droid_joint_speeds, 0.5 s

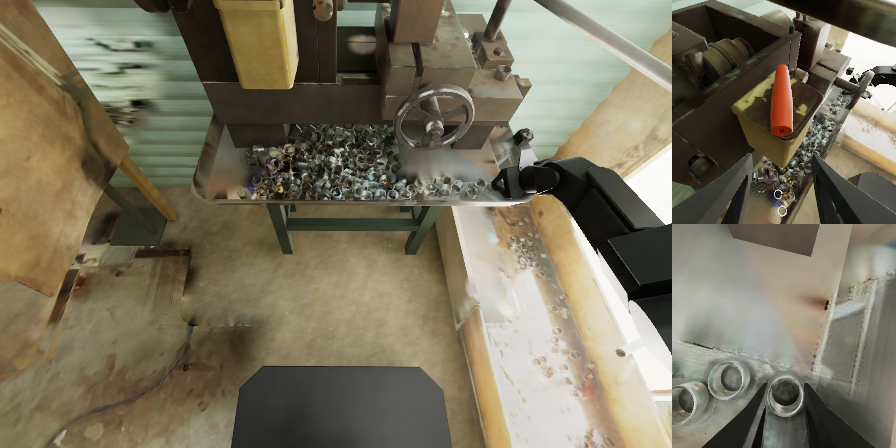R joints -32 30 21 -46 -31 22 40, 669 -376 16, 53 14 -83, 26 -97 0, 27. L joints 57 -42 -27 79 80 -34 -68, 666 232 439, 48 -72 -50, -82 -57 5, 46. Torso joints 80. Base. Camera 218 27 586, 50 -1 -86, 0 -100 1

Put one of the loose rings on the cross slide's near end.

[0.15, 0.10, -0.10, -0.46, -0.14, -0.14, 0.37, 0.86, 0.00, 0.00, 0.00, 0.00, 0.00, 0.00, 0.00, 0.54, 0.000, 0.000, 0.000, 0.000]
